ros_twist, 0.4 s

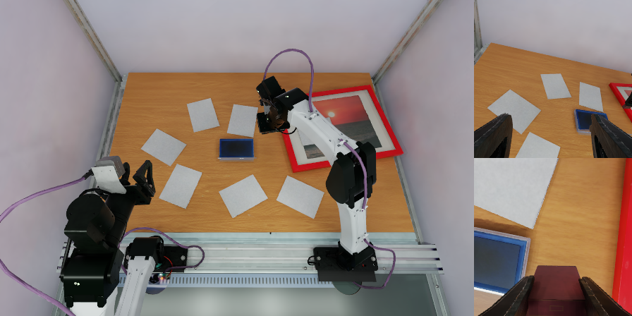R 433 -62 113, 26 9 -96, 20 -98 -4, 31. L 191 290 330, 95 -9 -29, -1 -97 26, 54. Camera -34 54 891, 41 -1 -91, 1 -100 1

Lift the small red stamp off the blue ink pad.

right_twist: {linear: {x: -0.027, y: 0.109, z: -0.003}, angular: {x: 0.01, y: 0.00, z: 0.00}}
right_gripper: {position: 0.025}
left_twist: {linear: {x: 0.000, y: -0.002, z: 0.001}, angular: {x: 0.00, y: 0.00, z: -0.03}}
left_gripper: {position: 0.055}
